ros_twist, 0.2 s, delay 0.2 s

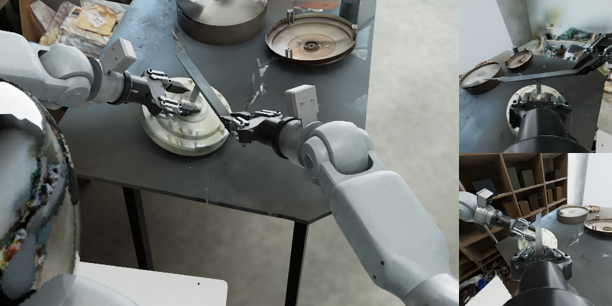R 635 39 138, 46 76 -46, 78 -59 -20, 22. L 692 137 94, 61 -50 -61, -73 -66 -19, 47. Camera -163 -261 1033, 61 23 -76, 34 -94 -1

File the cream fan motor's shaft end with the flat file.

right_twist: {linear: {x: -0.074, y: -0.085, z: -0.027}, angular: {x: -0.05, y: 0.01, z: 0.02}}
right_gripper: {position: 0.000}
left_twist: {linear: {x: 0.000, y: 0.000, z: 0.000}, angular: {x: 0.00, y: 0.00, z: 0.00}}
left_gripper: {position: 0.001}
